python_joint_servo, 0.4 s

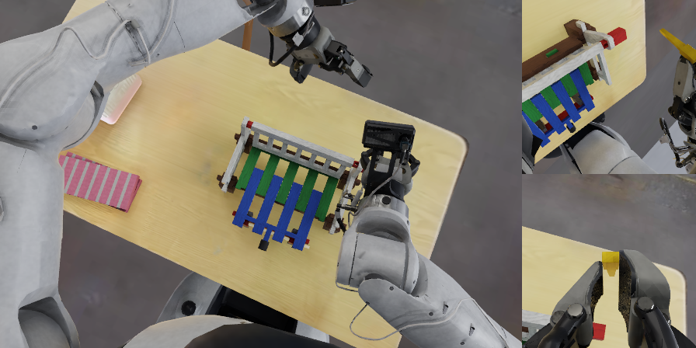R joints -33 -51 20 -124 -77 57 65, 496 -87 310, 95 9 -31, 17 -96 23, 11. L joints -16 -68 14 -53 -55 8 -68, 550 42 327, 0 -64 -77, -17 -76 63, 119. Camera 204 42 920, 22 9 -97, 39 -92 0
right.servo_j([-0.569, -0.890, 0.344, -2.162, -1.341, 0.994, 1.127])
right.gripper.move(0.011)
left.servo_j([-0.287, -1.179, 0.244, -0.925, -0.957, 0.138, -1.184])
left.gripper.move(0.119)

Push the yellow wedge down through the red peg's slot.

right.servo_j([-0.920, -1.166, 0.632, -2.115, -1.649, 0.964, 1.418])
right.gripper.move(0.000)
left.servo_j([-0.291, -1.179, 0.245, -0.927, -0.958, 0.138, -1.179])
left.gripper.move(0.120)
